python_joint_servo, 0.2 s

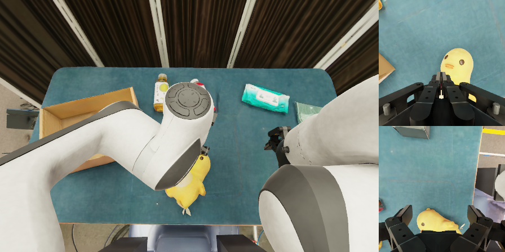R joints 1 -40 1 -153 -1 112 46, 329 -245 306, -2 -2 -100, -100 -2 2, 85. L joints 3 -1 -39 -136 0 136 -56, 405 -39 192, 2 1 -100, -43 -90 -1, 1. Camera 266 -38 757, 36 -1 -93, -2 -100 0
right.servo_j([0.016, -0.693, 0.017, -2.674, -0.014, 1.959, 0.797])
right.gripper.move(0.085)
left.servo_j([0.056, -0.016, -0.683, -2.376, 0.009, 2.377, -0.973])
left.gripper.move(0.001)

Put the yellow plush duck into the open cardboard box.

left.servo_j([0.054, 0.009, -0.711, -2.387, 0.031, 2.405, -1.019])
left.gripper.move(0.041)
